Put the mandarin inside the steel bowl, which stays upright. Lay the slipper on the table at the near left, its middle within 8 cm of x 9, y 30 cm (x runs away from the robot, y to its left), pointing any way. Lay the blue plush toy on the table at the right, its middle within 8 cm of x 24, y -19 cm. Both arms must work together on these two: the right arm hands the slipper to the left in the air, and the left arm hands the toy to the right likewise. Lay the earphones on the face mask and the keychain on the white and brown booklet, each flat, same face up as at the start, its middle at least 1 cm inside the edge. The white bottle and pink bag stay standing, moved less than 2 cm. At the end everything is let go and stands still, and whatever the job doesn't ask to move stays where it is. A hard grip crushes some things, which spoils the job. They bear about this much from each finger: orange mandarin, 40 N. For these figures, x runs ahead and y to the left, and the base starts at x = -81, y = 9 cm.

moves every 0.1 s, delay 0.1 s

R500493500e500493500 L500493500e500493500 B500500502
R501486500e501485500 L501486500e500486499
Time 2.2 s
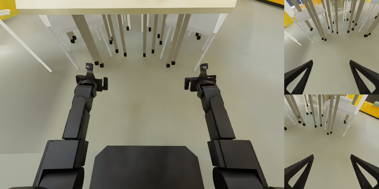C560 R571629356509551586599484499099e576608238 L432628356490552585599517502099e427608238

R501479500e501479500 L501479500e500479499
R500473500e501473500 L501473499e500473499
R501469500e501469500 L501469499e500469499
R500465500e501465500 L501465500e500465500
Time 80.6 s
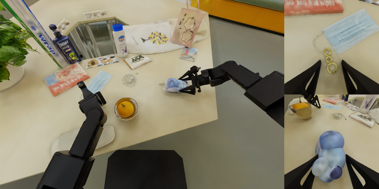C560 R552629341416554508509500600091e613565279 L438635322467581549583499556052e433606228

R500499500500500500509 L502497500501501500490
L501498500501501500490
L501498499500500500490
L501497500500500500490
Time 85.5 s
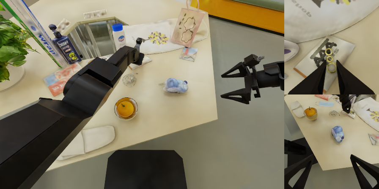C560 R580593315433570525535500594099e645534241 L497633393523581554592500461027e454571300

hold
hold
L500499500500500500518
L500499500500500500518
L500499500500500499512
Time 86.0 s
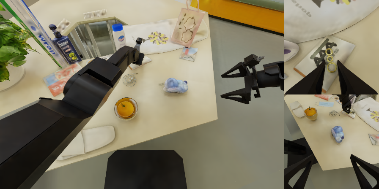C560 R580593315433570525535500594099e645534241 L497633393523581554592500461042e454571300

hold
hold
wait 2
L499496499
L499494499
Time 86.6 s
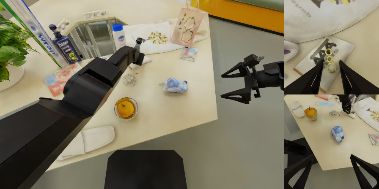C560 R580593315433570525535500594099e645534241 L497633393523581554592500461043e454571299

L500480498
L498469497
L494465490502500499508
L492466482501500499508
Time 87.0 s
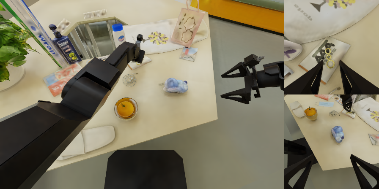C560 R580593315433570525535500594099e645534241 L497626391522583552592500461045e451574297

L491474469501502499517
L489482459500502499514
L485492449499502500525
L484496444499502500518
